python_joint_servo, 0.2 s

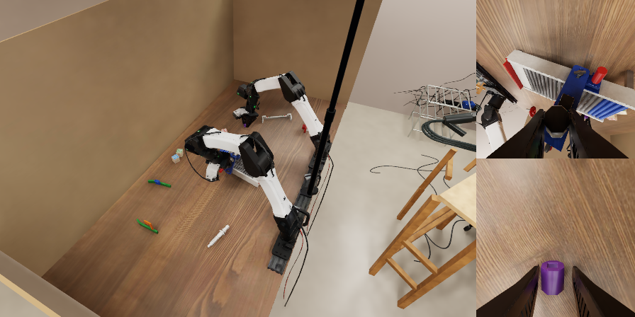R joints -16 136 106 -56 -14 -75, 464 -337 18, 14 21 -97, 86 -51 1, 35. L joints -9 121 105 -84 32 -98, 354 103 142, -23 -51 -83, 97 -4 -24, 22. Camera -65 832 1046, 31 -62 -72, -90 -44 0
right.servo_j([-0.272, 2.369, 1.850, -0.973, -0.238, -1.309])
right.gripper.move(0.035)
left.servo_j([-0.162, 2.118, 1.835, -1.464, 0.556, -1.704])
left.gripper.move(0.022)

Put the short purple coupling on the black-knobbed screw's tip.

right.gripper.move(0.034)
left.gripper.move(0.000)
